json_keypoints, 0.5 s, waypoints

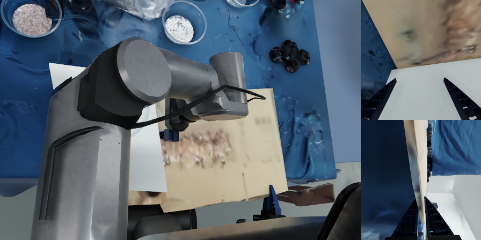R 80 -353 13, 98 -16 -13, 13 -3 99, 11. L 308 17 80, 2 23 -97, -100 6 0, 101. Camera 161 205 834, 16 -31 -94, -5 -95 31
{"right": {"points": [-36.9, -333.2, 29.1, 78.4, -352.1, -2.5, 82.5, -353.1, 28.5]}, "left": {"points": [306.3, -11.1, 196.8, 248.0, 20.5, 80.0, 368.8, 13.5, 80.4]}}

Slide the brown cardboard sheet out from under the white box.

{"right": {"points": [-41.7, -362.0, 32.2, 73.2, -382.6, 2.7, 76.4, -383.1, 22.4]}, "left": {"points": [306.4, -11.0, 197.0, 248.1, 20.4, 80.0, 368.9, 13.4, 80.5]}}
